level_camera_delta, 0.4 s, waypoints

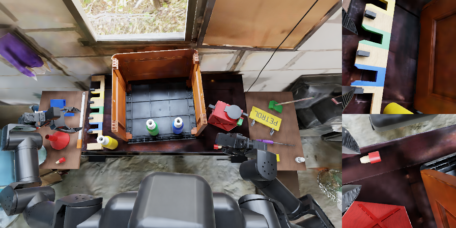R 269 963 124, -19 97 17, 26 -11 96, 50. L -476 953 244, 60 78 19, 22 8 -97, 80. Camera 1049, -1 96 28, 100 1 0

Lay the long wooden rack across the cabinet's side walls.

R462509487485469495499 L517518522489518513499
